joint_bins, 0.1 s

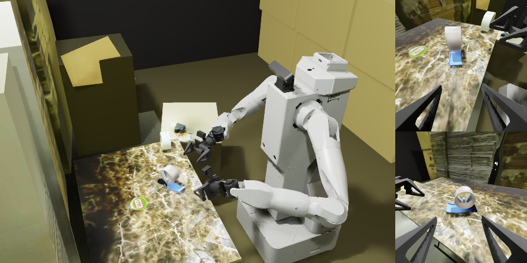R joints -27 -33 43 123 -53 -32 -34, 592 4 106, 88 44 -16, 45 -89 0, 89. L joints 33 58 -30 -104 44 36 44, 618 201 77, 39 -77 -51, -89 -45 0, 80. Torso joints -555. Base. Camera 1115 1440 1307, -30 -77 -56, -93 36 0

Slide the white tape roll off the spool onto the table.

128 128 128 128 128 128 128 252 128 128 128 128 128 128 128 226 128 132 128 128
